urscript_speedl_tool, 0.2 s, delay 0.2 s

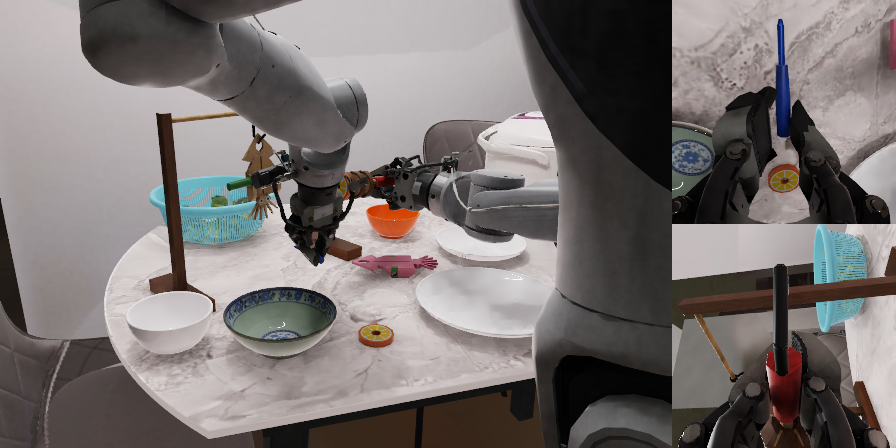R 67 242 967, -69 0 72, -7 99 -8, 7. L -33 321 806, -7 93 35, 82 -15 55, 10. Camera 407, 0 32 95, 100 0 0

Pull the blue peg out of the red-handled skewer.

speedl(in_tool([0.000, 0.000, 0.000, 0.00, 0.00, 0.00]), a=5) # right
rq_move(255) # right
speedl(in_tool([0.002, -0.012, 0.076, 0.20, 0.00, 0.12]), a=5) # left
rq_move(255) # left
